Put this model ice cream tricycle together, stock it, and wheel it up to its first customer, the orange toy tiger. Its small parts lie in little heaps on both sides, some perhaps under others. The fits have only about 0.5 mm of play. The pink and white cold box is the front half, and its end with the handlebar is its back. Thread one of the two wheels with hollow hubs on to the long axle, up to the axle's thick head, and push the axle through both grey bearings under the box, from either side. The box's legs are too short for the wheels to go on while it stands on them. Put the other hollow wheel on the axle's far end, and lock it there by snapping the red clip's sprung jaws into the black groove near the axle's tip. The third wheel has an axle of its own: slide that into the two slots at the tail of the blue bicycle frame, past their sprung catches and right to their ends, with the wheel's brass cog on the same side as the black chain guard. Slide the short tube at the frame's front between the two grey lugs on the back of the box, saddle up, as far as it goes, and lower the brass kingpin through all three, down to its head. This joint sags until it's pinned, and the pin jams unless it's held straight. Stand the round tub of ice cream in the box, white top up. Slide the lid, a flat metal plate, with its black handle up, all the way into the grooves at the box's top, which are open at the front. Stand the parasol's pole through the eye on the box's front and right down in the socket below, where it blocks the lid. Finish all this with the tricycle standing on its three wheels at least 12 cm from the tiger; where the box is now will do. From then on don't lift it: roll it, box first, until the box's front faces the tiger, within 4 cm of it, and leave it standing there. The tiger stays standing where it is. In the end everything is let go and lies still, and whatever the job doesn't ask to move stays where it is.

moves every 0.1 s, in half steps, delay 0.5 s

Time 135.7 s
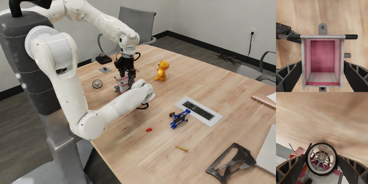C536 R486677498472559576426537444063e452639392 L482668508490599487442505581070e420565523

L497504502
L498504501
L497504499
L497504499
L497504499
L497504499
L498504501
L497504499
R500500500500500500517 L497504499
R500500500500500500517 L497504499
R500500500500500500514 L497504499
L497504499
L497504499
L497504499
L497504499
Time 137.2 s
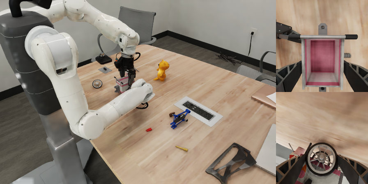C536 R486678499472559576426537444070e452639392 L482669508490599488442504581070e420565523

R510484475501498497500 L497504499
R519468452 L497504499
R520476457498498497500 L497504499
R520492457499486487460 L497504499
R523498447498474478460 L497504499
R535500440495472474465 L500502496506500501490
R533498443498472475484 L501502494509500504490
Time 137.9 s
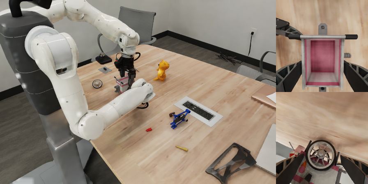C536 R487675496471558576427538444077e453639391 L482669508490599488442504581070e420565523

R533498441498472475494 L500502496505502504490
R533500441498472475500e542456459
R534498442498472475500e546448456
R531500440495472474500
R530500443498472475500
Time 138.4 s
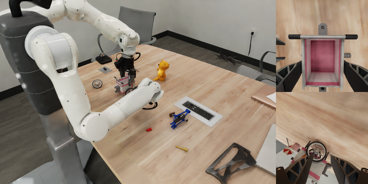C536 R493672484468564570445548431034e459633384 L482669508489599490442502581070e420565523

R531500440498472475500e533444462 Le495508508
R532502439495472474500e535436458 Le495508508
R528504437495470474500
R526504441495472477500
R529500441494476475500e542398461
